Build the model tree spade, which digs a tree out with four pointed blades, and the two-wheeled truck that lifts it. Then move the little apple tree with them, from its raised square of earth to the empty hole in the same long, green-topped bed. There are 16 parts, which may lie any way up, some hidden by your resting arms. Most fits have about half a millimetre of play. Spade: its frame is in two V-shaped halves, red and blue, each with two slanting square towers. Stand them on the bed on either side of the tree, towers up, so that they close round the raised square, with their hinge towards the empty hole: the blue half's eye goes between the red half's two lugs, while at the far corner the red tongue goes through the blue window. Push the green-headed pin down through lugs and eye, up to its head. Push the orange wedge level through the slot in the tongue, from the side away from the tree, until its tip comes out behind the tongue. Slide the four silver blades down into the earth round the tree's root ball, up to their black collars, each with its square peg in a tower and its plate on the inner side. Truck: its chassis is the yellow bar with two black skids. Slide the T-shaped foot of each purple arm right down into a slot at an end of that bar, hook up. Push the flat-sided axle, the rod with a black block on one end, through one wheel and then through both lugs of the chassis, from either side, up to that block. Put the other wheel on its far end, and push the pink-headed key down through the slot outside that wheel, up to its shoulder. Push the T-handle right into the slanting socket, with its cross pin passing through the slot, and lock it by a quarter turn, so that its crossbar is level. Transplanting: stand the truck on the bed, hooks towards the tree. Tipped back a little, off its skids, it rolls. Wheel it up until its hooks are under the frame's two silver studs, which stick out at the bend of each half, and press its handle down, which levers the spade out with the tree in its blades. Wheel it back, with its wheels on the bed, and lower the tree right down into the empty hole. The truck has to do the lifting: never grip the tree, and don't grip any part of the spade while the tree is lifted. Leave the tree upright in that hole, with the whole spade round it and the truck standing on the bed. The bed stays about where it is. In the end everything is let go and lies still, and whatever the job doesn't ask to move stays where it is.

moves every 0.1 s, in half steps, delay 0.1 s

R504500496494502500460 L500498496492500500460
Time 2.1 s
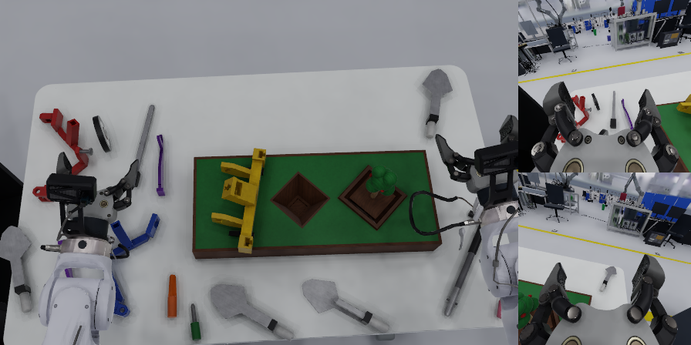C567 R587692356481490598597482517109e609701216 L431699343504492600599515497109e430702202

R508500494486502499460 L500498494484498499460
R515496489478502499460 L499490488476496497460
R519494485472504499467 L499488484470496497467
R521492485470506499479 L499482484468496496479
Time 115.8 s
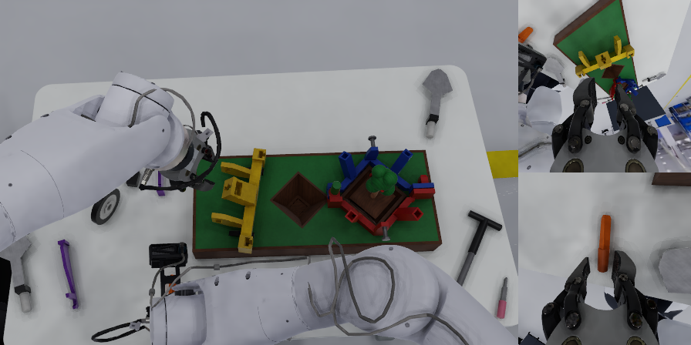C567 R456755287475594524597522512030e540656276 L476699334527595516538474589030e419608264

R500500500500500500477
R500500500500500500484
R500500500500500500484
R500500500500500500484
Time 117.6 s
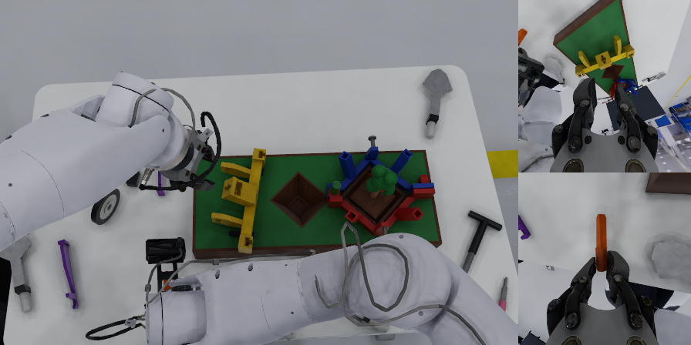C567 R457747287476594524597522512017e543651279 L476699334527595516538474589030e419608264

R531460519512486497490
R547452530520480497490
R560448539524476495490e533416528
R564450537524474493490e529404519
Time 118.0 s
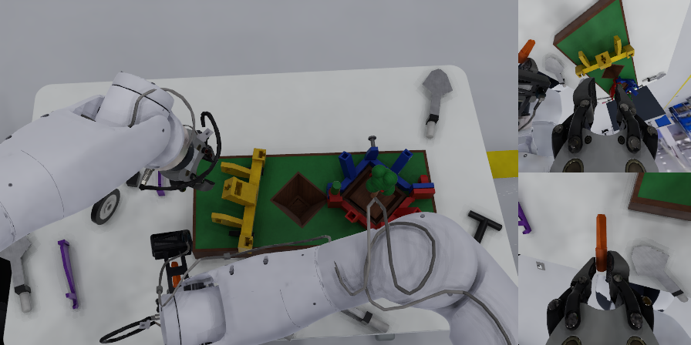C567 R464740291474592530595519524017e548643283 L476699334527595516538474589030e419608264

R570448543526474491490
R570448541526474493490
R568450539526474493490
R568450537524474491490e528410491
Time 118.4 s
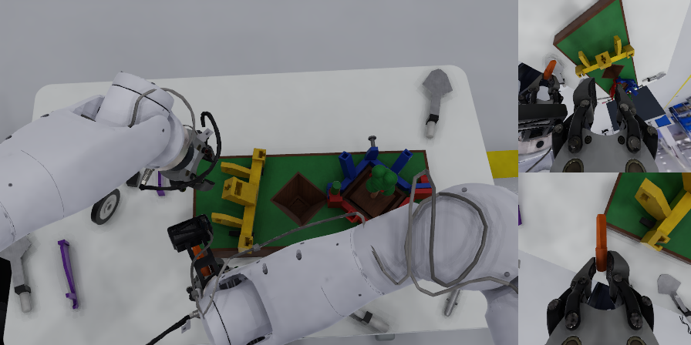C567 R477729298472586542589508545017e555625286 L476699334527595516538474589030e419608264

R568450537524474491490e527406483
R570446543526474491490
R570448541526474493490
R570448539526474493490
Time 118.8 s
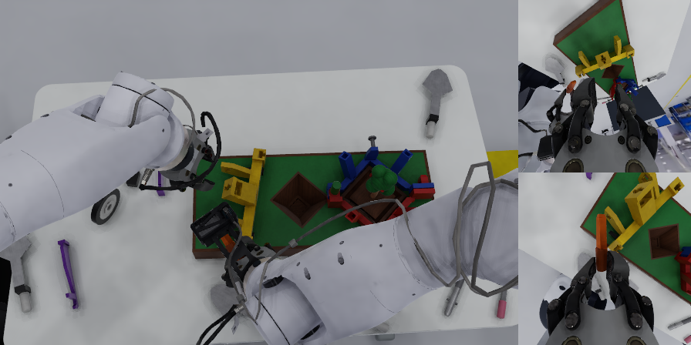C567 R490719306467580550579494562017e562609284 L476699334527595516538474589030e419608264

R570450537524474493490
R570450539524476493490
R572450541526476491490
R570448539526476491490
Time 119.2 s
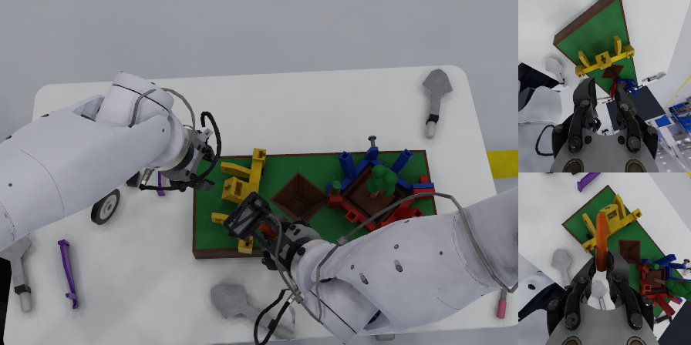C567 R503709313459572557565479573017e570596279 L476699334527595516538474589030e419608264

R570448539524476493490
R570450537524476493490
R574450540526476493490
R572450537524476493490
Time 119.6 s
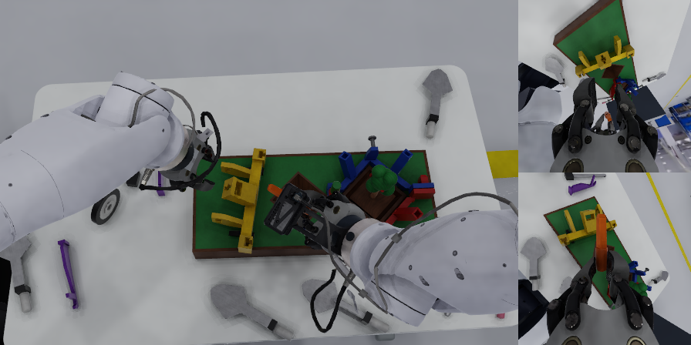C567 R516698321450563560548462579017e576586271 L476699334527595516538474589030e419608264

R574450540524478491490
R570450539524478493490
R561458533520482495490
R551466528516486495490
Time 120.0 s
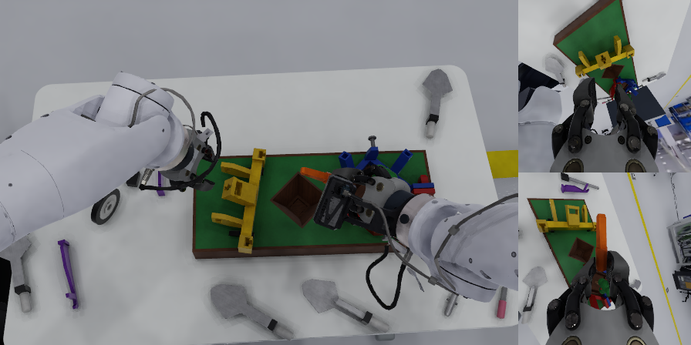C567 R529689327442555560531447579016e581580265 L476699334527595516538474589030e419608264

R527480515510492496490
R512492509
hold
hold
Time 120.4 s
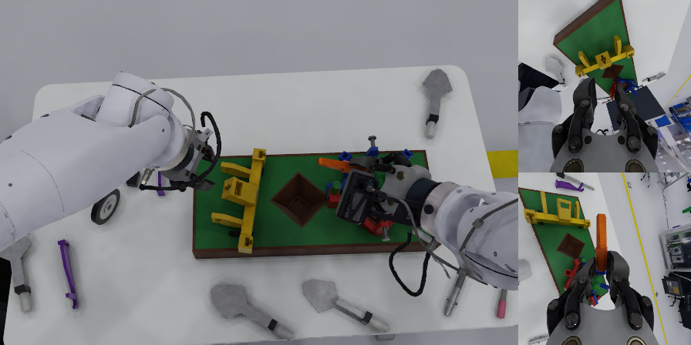C567 R534685330440552561527442577016e582579264 L476699334527595516538474589030e419609264

hold
L510494500496500492500
L518488499493498484500
L526484499491498476500
L534480498490498467500e498504500
L536478498488498465500e500504502
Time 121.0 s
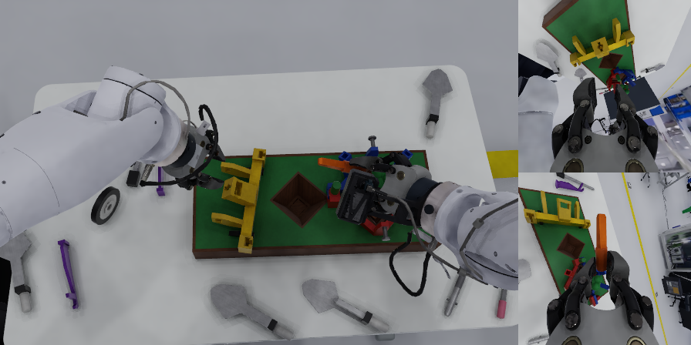C567 R534685330440552561527442577016e582579264 L482696333541591511534474590030e418610265

L532480500490498467500
L534480498488496465500
L536480498488496465500
L538478498488498465500e502518508
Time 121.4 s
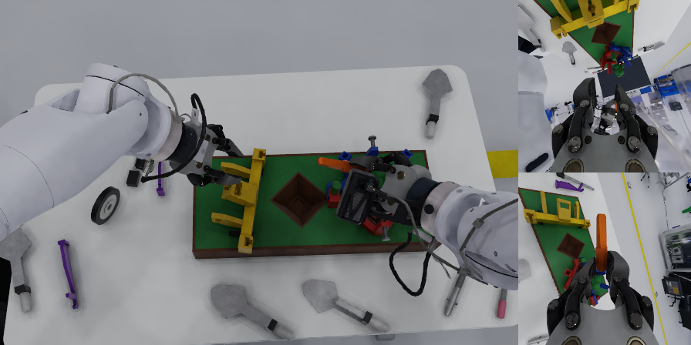C567 R534685330440552561527441577016e582579263 L490692332563578504526474593030e417613265

L538478496488498463500e506518510
L534482498488498465500
L534484498488498465500
L536480498488498465500
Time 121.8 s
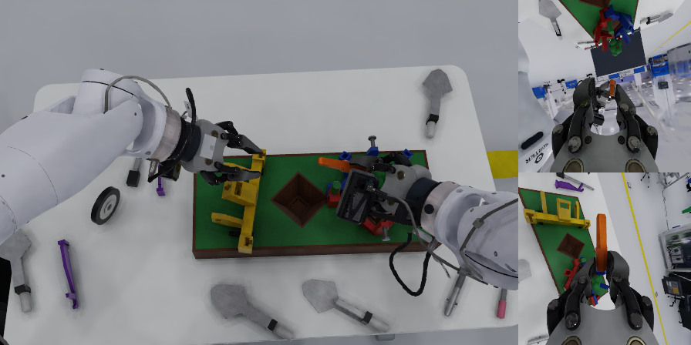C567 R534685330440552561527441577016e582579263 L499686331581558498519476595030e417618267

L538478498488498465500
L538478498488498465500
L538480496488498465500
L522492499493498480500e514510511
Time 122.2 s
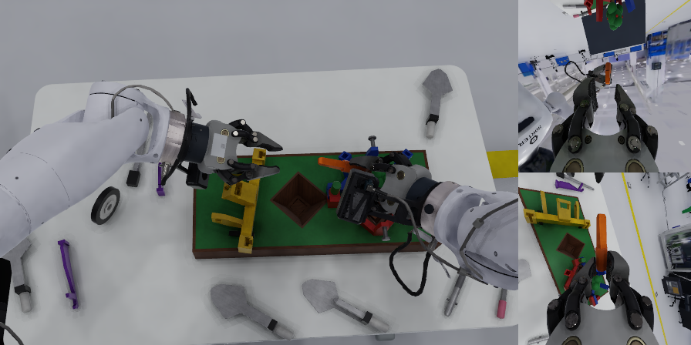C567 R534685330440552561527441577016e582579263 L507681330594535495512481597030e418625270

L520496499495498486500e516502511
L522494499495500486500
L522494497495500486500
L516496499496498490500
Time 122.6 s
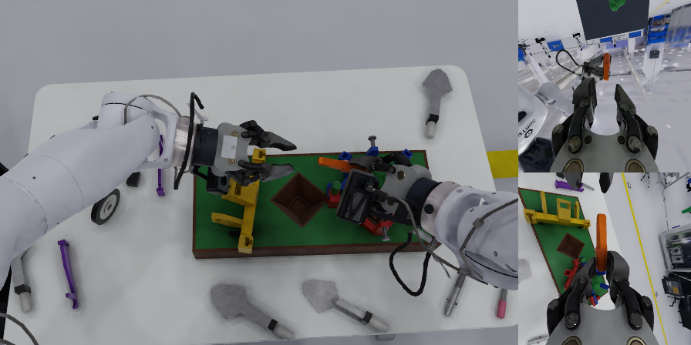C567 R534685330440552561527441577016e582579263 L512679329597523494509484598030e421627272

L514498501498500494500
L516502499
L514502499498500498500
L512502501
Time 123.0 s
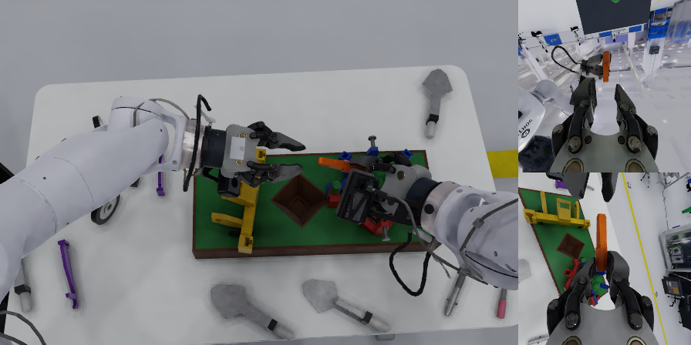C567 R534685330440552561527441577016e582579263 L515678329598518494509485599030e422629273

L514504499e516492507
L512502499e516490507
L504504498
hold
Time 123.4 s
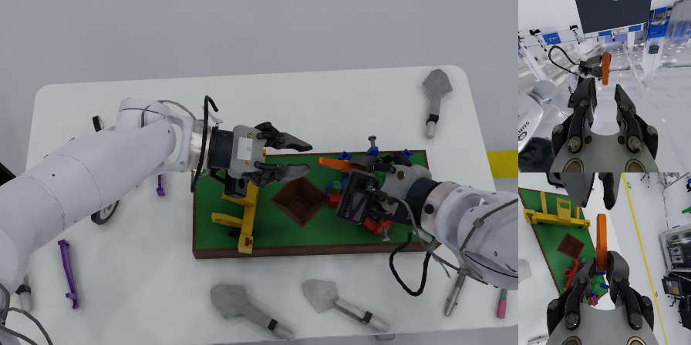C567 R534685330440552561527441577016e582579263 L517679329598518494508486599030e424628274

hold
hold
L506500498502500498500
L512502499
L512504497502500500500
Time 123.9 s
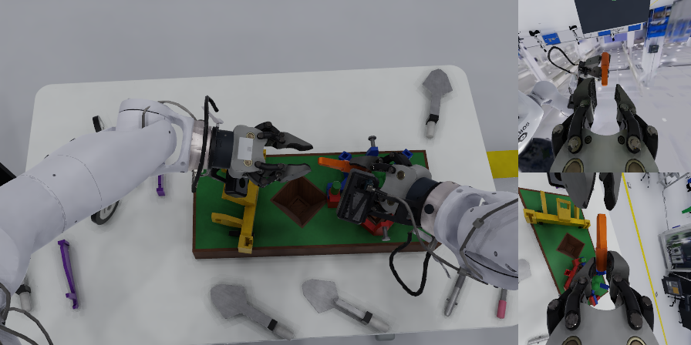C567 R534685330440552561527441577016e582579263 L518679329598517495508484598030e424628274

L512502499
L514502499504500502500
L512500499
L512500497
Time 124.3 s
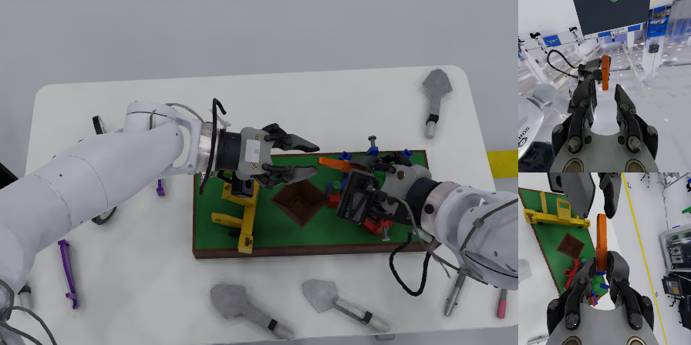C567 R534685330440552561527441577016e582579263 L520680329598518495508483598030e425628274

L514502499
L512502499
L512502499
L514502501
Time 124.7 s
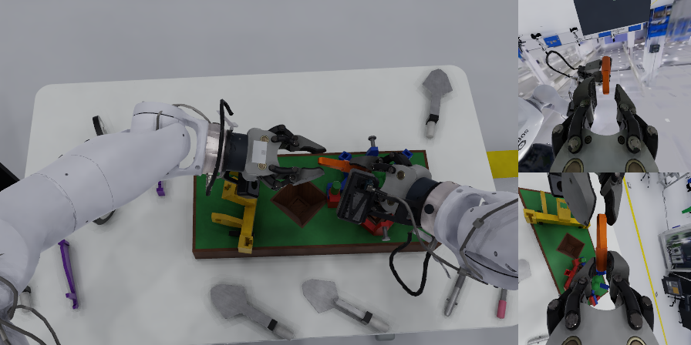C567 R534685330440552561527441577016e582579263 L523680329598518495508482598030e426628275

L512502499
L512504499
L512504501
L512504499
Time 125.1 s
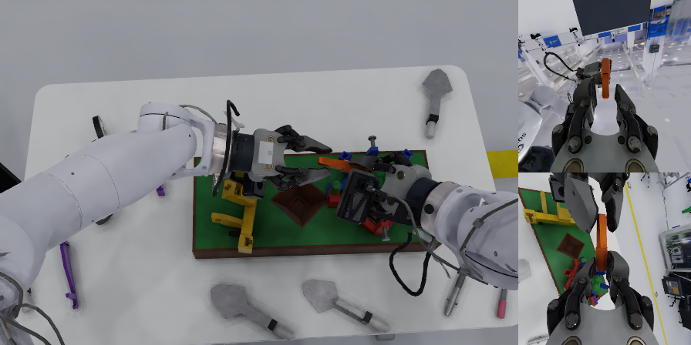C567 R534685330440552561527441577016e582579263 L525680328598518495508482598030e428628276

L512504501
L512504501e514496507
L510502500
L504502502
